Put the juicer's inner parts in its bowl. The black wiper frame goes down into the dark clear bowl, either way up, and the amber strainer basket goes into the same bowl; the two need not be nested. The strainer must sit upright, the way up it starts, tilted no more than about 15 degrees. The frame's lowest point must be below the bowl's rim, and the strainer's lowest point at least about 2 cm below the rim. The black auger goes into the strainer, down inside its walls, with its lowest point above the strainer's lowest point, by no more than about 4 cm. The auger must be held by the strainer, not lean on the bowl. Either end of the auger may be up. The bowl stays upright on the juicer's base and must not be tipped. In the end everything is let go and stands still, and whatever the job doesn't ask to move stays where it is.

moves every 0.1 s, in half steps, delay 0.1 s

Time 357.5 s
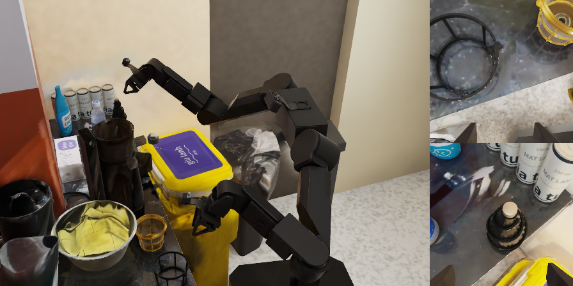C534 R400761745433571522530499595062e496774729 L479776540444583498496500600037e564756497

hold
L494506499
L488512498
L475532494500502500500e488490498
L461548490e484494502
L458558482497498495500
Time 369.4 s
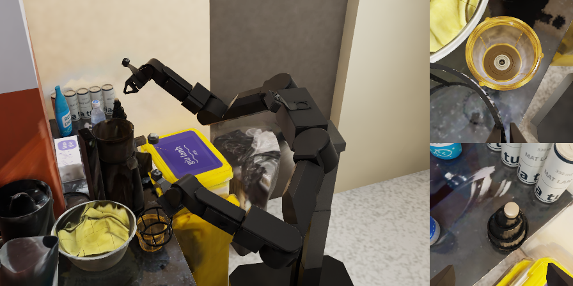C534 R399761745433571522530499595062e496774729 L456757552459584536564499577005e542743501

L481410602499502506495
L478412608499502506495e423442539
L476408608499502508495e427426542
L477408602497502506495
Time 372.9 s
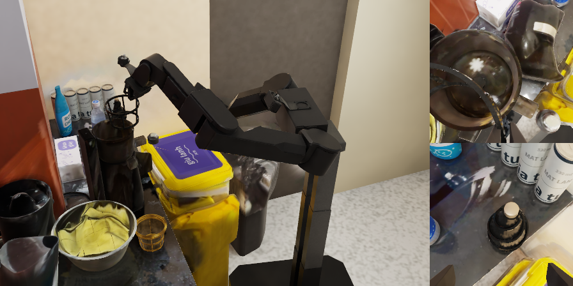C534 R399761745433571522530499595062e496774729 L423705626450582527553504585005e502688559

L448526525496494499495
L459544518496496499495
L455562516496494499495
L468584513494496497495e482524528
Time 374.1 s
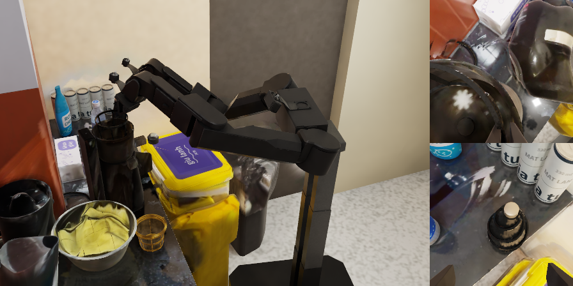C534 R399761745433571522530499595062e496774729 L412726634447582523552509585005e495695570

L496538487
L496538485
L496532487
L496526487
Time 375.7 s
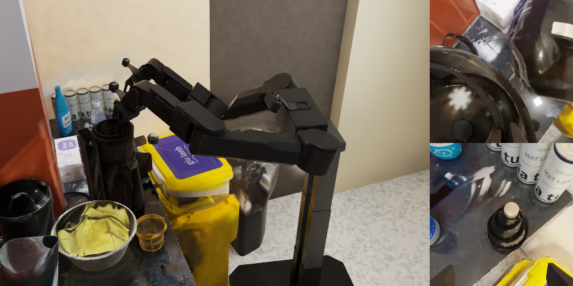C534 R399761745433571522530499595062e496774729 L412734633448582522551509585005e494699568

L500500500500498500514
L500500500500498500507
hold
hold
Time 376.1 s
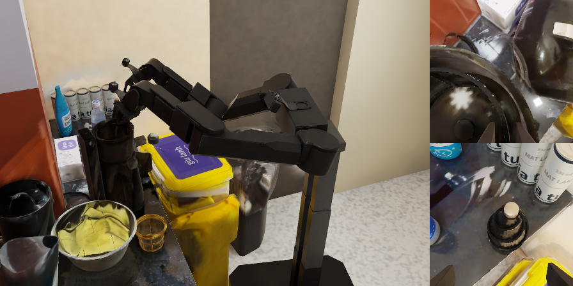C534 R399761745433571522530499595062e496774729 L411734632448582522551509586013e494699568

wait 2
L502492500
L504484501
L513468494500500500506
L522452487500502502506
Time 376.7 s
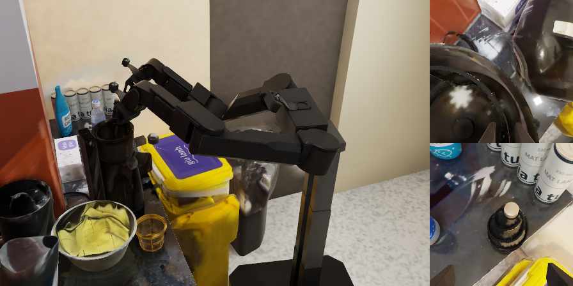C534 R399761745433571522530499595062e496774729 L412733632449583521551510586014e495698567

L540444474501502504517
L554450464502500502514
L548466475502504502508
L550478479501506504508
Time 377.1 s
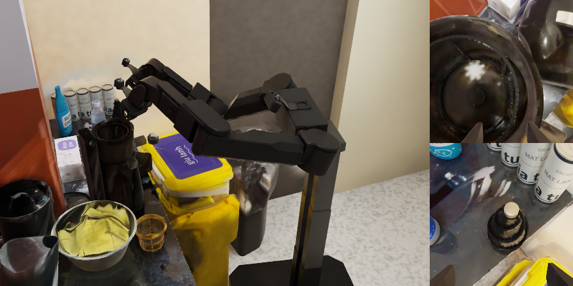C534 R399761745433571522530499595062e496774729 L420726625447583520550511586030e498694558

L559488472500504502507
L564488461
L563490459499504504500
L564498461499506504500
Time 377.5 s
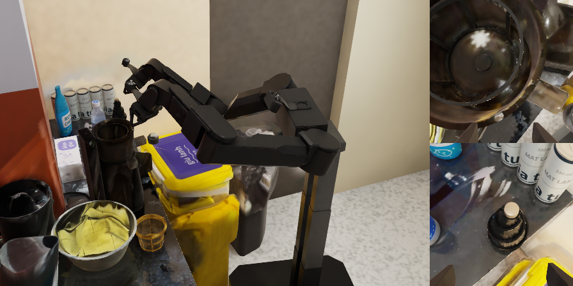C534 R399761745433571522530499595062e496774729 L430727617447582519550513586036e503693547

L560504462499506504500
L557506460
L555512458497504504500
L555516456
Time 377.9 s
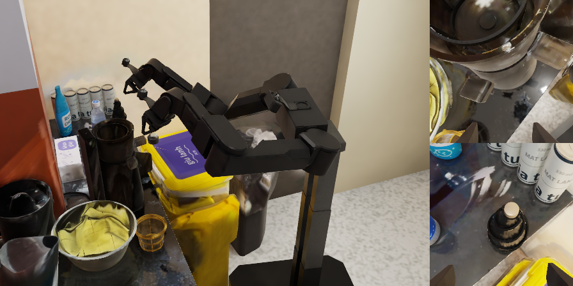C534 R399761745433571522530499595062e496774729 L441730609446582519552514584036e510695535

L551522455
L550530451498502502500
L548534451
L546542450496502501500
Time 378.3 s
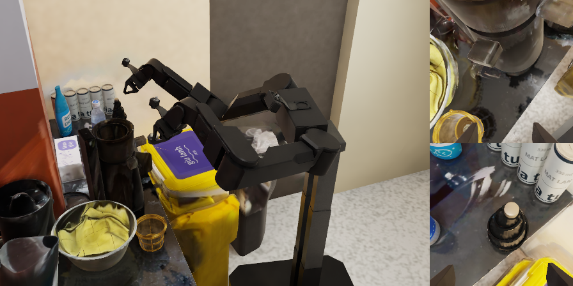C534 R399761745433571522530499595062e496774729 L450734599444581519552516584036e517697525

L542544452
L543546454
L538550451498502500500
L536552451
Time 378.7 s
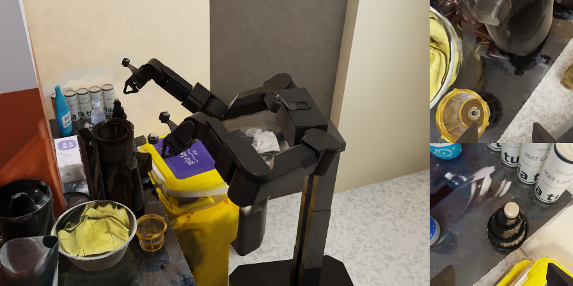C534 R399761745433571522530499595062e496774729 L457742590442580518552519583036e525702516

L535552455498500500500
L531554456
L529558458498502500500
L527560455
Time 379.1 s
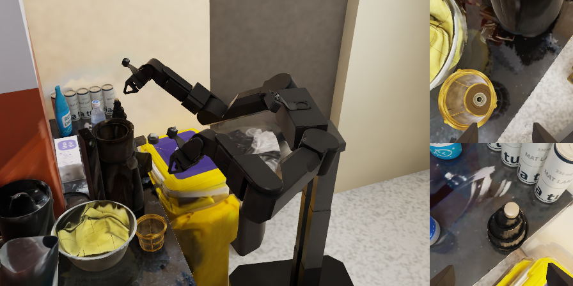C534 R399761745433571522530499595062e496774729 L462752581441579517552521582036e532708508

L520562459496500497500
L513562466
L511560469e517542480
L508542477498500498500e514534486
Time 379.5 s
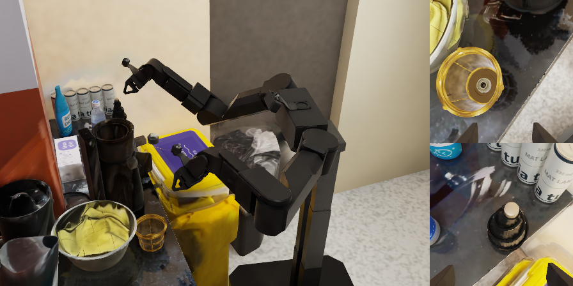C534 R399761745433571522530499595062e496774729 L465765574442580515553524581036e536713504

L502530486
L491518491
L494526487
L496528483500498500500
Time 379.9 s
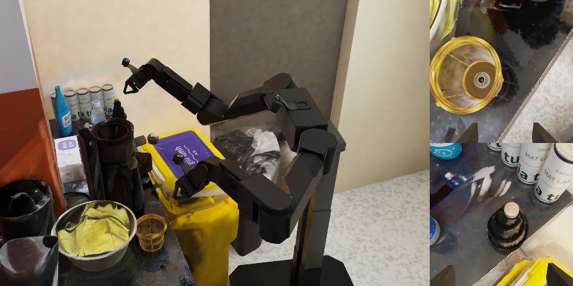C534 R399761745433571522530499595062e496774729 L466770573442580517555523580036e538717503

L495522481
L494518483
L492516487
L490516488
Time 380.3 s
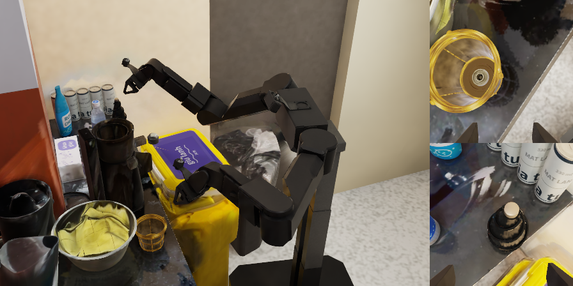C534 R399761745433571522530499595062e496774729 L465773571441579517555524580036e538719502

L490516488
L491516491
L493508493
L495504495
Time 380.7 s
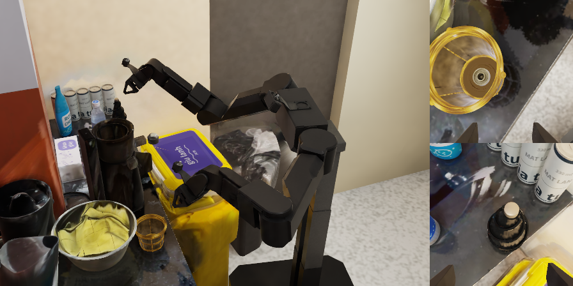C534 R399761745433571522530499595062e496774729 L465775571441579516554524581036e538720502

L495502495
L495502495
L495502495
L496502497
hold
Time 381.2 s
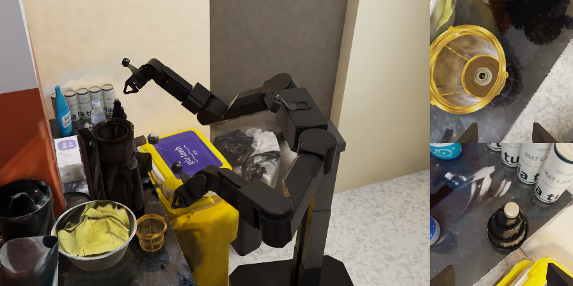C534 R399761745433571522530499595062e496774729 L464776570441579516554524581036e537720502

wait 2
L494504501498496500500
L489508504498490500500
L477522519498484500500
L467530531498478500500
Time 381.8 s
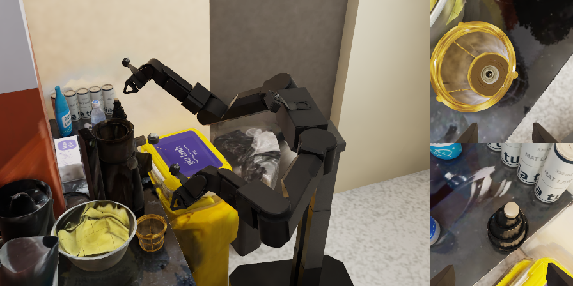C534 R399761745433571522530499595062e496774729 L461777569439579509545525586036e533722505

L460542538500474498500
L454544538500472500500
L455550528498478498500
L461548520498488498500
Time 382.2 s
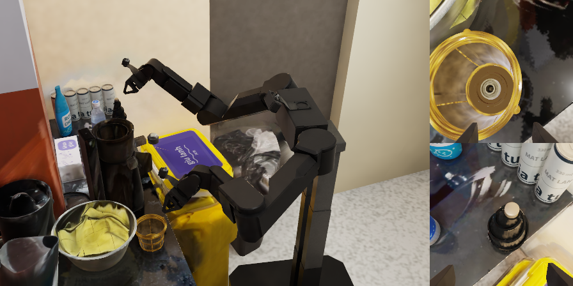C534 R399761745433571522530499595062e496774729 L453785575439579497528525593036e519727513

L467538507500490500500
L472530500500494500500
L477524505
L481520503
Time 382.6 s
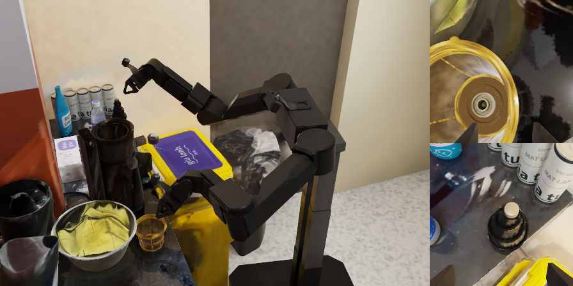C534 R399761745433571522530499595062e496774729 L447792574439579493523525594036e514731518

L485516506e493522509
L489514506
L489508508
L486502510
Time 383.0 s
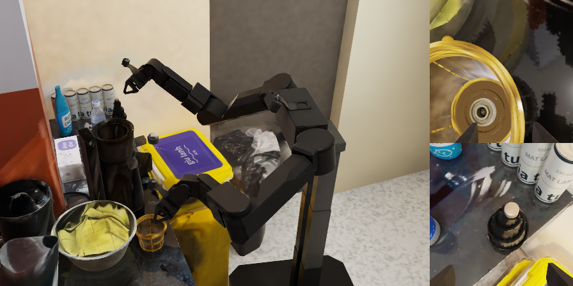C534 R399761745433571522530499595062e496774729 L445796574440579493523526594036e513734519

L487500508
L489504508
L491500509
L492496511
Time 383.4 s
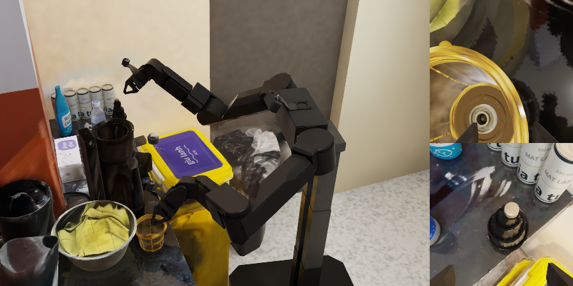C534 R399761745433571522530499595062e496774729 L444798573439579492523526594036e513735519

L494492511
L496492512
L496492512
L496492512
L497494508502500500463
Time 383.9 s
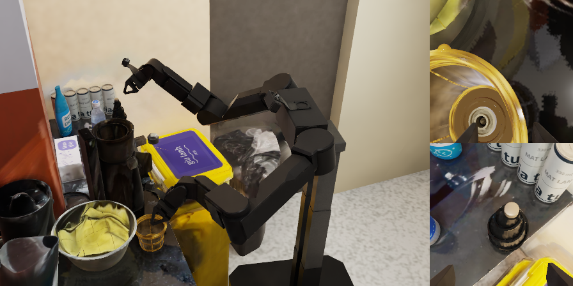C534 R399761745433571522530499595062e496774729 L443797574439579493523526594036e512735520

L499496504500498500463
L500498502500498500478
L500500502500502500495
L500498500500500500494
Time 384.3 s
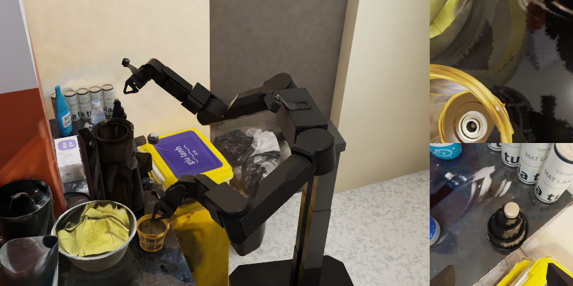C534 R399761745433571522530499595062e496774729 L443797575439579494523525594006e512735520

L501498496500498500494
hold
hold
hold
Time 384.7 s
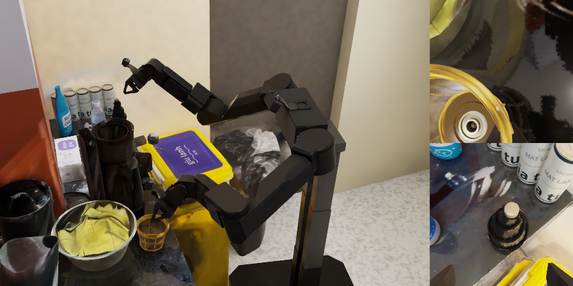C534 R399761745433571522530499595062e496774729 L443797575439579494523525594006e512735520

hold
L504492501
L506484503
L511458508500504500494
L512430512500508502494
L508396513499510504494
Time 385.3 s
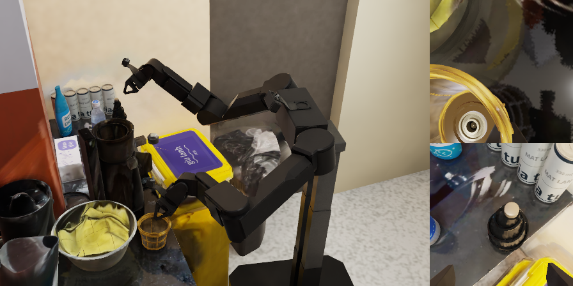C534 R399761745433571522530499595062e496774729 L445792577441580494525525593006e512731520

L509384509502512502494
L506372511501514504494e528444478
L507370509501514504494e529448480
L504372515501514504494
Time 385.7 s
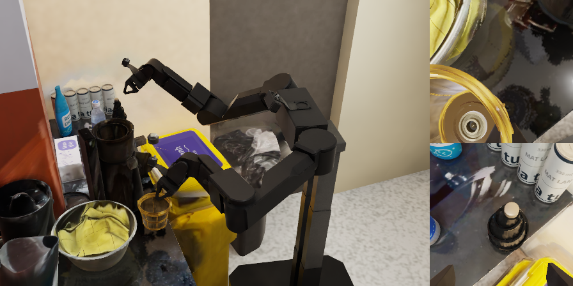C534 R399761745433571522530499595062e496774729 L448771580442582500535524590006e516720518

L504370515501512504494
L501370520501514506494
L502376525501514504494
L496378530501512504494
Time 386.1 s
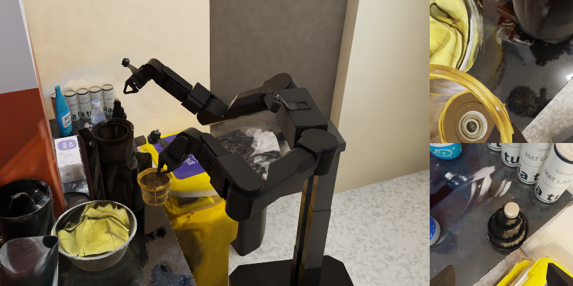C534 R399761745433571522530499595062e496774729 L450748584445583507545523586006e519709518

L490378541501512504494
L480384554501514504494
L469388556501514504494e488426551
L455396556502512502494e485424562
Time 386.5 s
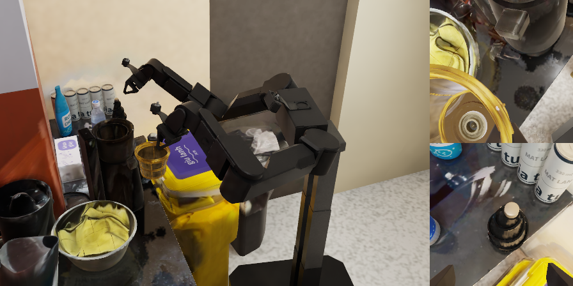C534 R399761745433571522530499595062e496774729 L449728595447584515556521580006e517699524

L442398550497508504494
L433418555500508498494
L429424558502508498494
L435424555504506501494e481446584
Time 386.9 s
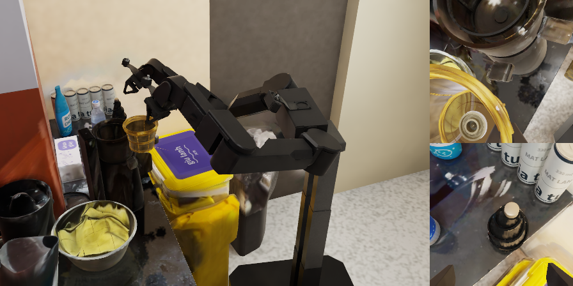C534 R399761745433571522530499595062e496774729 L438713607450584518564523573006e513688538

L444428548504506503494e492444582
L456448522
L468472513502496500494
L485490504
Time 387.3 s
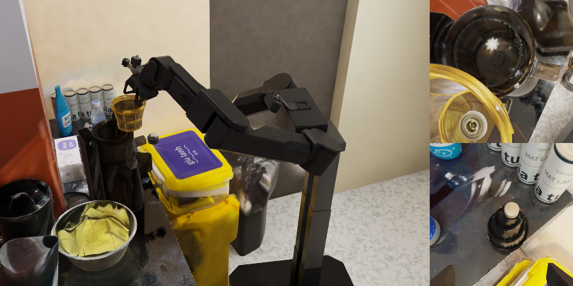C534 R399761745433571522530499595062e496774729 L431702615450584522568522570006e510681549

L492494499e506486511
L498498498e507486505
L497494493
L496494497
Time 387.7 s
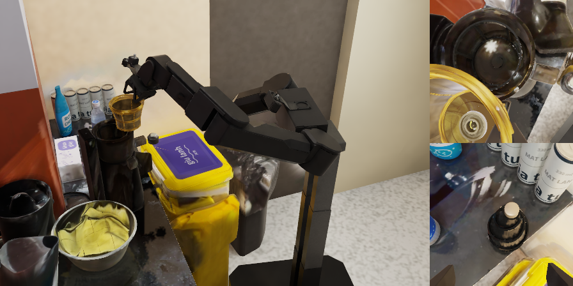C534 R399761745433571522530499595062e496774729 L431702615451584523568520571006e510680551

L496494497
L498496498
hold
hold
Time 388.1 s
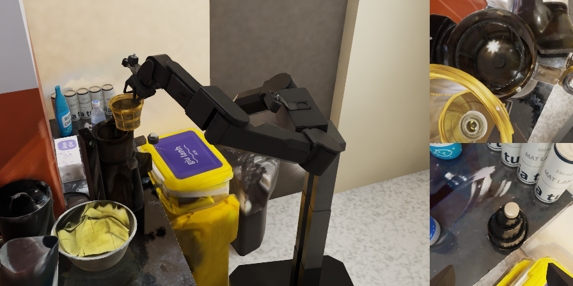C534 R399761745433571522530499595062e496774729 L430702615450584522567521571006e510679552

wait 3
R498504502 L493500509
R495508503500502500500 L483500516
R489520508 L463502531
R484530512 L445508540e477496571
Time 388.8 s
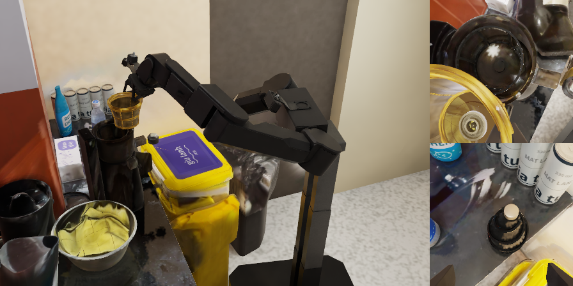C534 R398762746432570523531499595062e496774729 L428701619449583522568523570006e508679556

R490526511 L458512526e486494554
R486528510 L459522518
R478532513498502500500 L452520521
R482534513 L453522519
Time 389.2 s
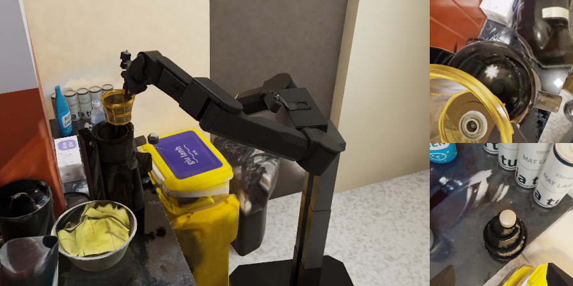C534 R395766748432569523532500595062e496773729 L419702625449583522567523570006e505679567

R478542515 L464552525
R467546519 L467564515
R465556519 L475576502
R465562517499502494500 L486582500
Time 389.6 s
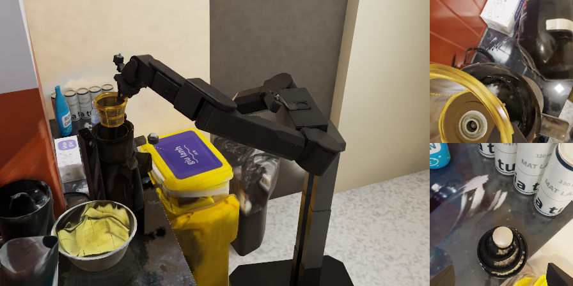C534 R389773752431569523532501595062e494770729 L413712630448583522567523571006e501683573

R472554512499502494500 L498578498
R481542507499500492500 L506570499
R483530504 L502558486
R490520500 L499536482
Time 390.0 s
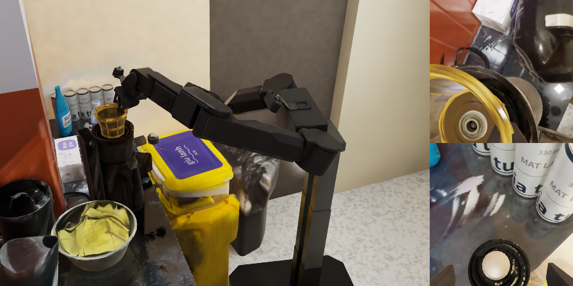C534 R384780755432570523533501594062e492767728 L413723632449583522567523570006e498688572

R494518499 L500532486
R494516499 L500532488
R492514499 L500536486
R494512499 L498536484
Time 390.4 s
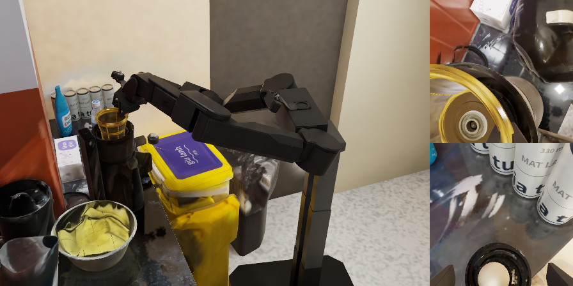C534 R383782755432570523533501594062e491765728 L413727632449583522568523570006e498689571

R494512497 L498528486
R496510497 L498522486
R496510497 L500524486
R494508497 L498528486
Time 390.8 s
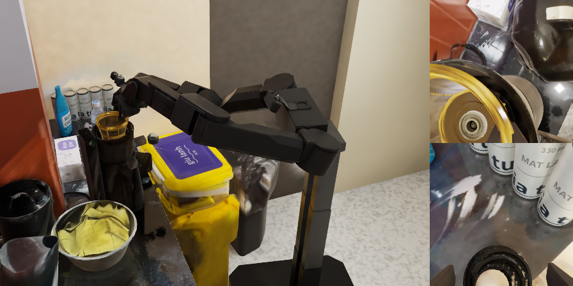C534 R382783756433570523533501594062e490763728 L413730632449583522567523570006e497691570

R494508497 L498526486
R497508495 L498520486
R499506496 L500514486
R499506496 L500512486
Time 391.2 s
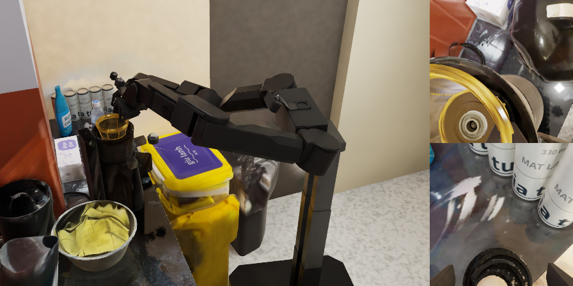C534 R382783756433570523533501594062e490762728 L413732632449583522568522570006e497692570

R499506496 L498510490
R499506496 L499504496
R499502494
R499500494
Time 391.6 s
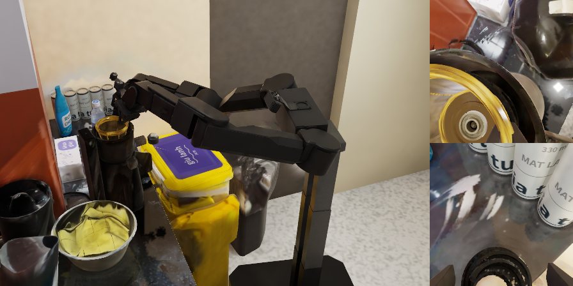C534 R382784756433571523533501594062e489762728 L413733631450584522567522571006e497692569

R499500496
hold
hold
hold
R500498500502500500460 L500500500500502500514
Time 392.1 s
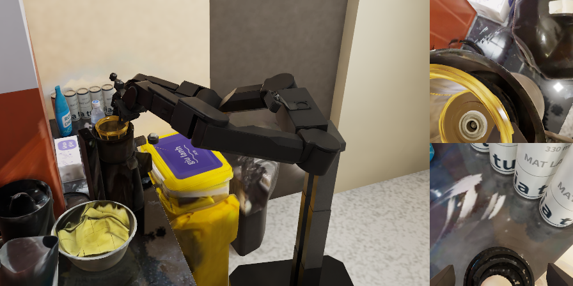C534 R382784755433571523533500594062e489762728 L413733631450584522567522571006e497692569

R500500500502500500460 L500500500500502500511
R500502498500500500460 L500500498500500500509
R500502498500500500472
R500502500500500500472
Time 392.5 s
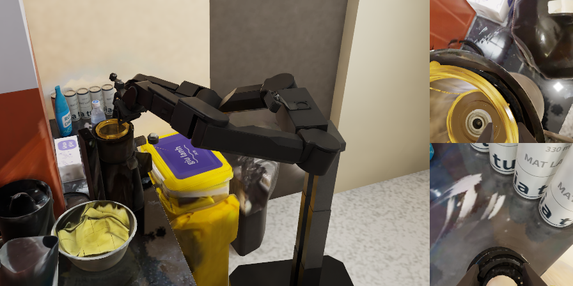C534 R382784755433571523533500594029e489762728 L413733631450584522568522570015e497692569

R500500500500500500472
R500494498 L502494498
R500486498 L507488497
R506464489 L518470490
R511444479500496502490 L528454488
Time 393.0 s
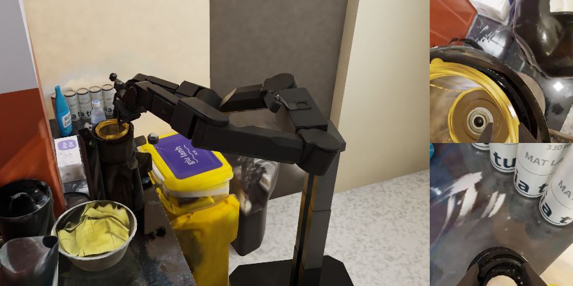C534 R383783754436574523533500594029e490763728 L414733629451584521567522571015e498691566

R516416464503490509490 L538430477506498503500
R525408455503490509490 L545418470509496505500
R529404442500488510490 L550418453514496504507
R530400432498486512490 L552422447516496504507e543482417
